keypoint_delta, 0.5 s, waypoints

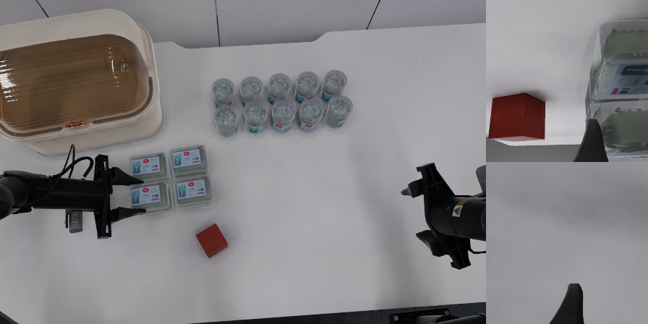R 305 656 147, -9 96 28, 32 29 -90, 72. L -222 775 205, 73 68 12, -16 -1 99, 56. Camera 845, 0 94 34, 100 0 0

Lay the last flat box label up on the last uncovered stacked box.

R500500500501501496499499504 L496504501501500495501498506
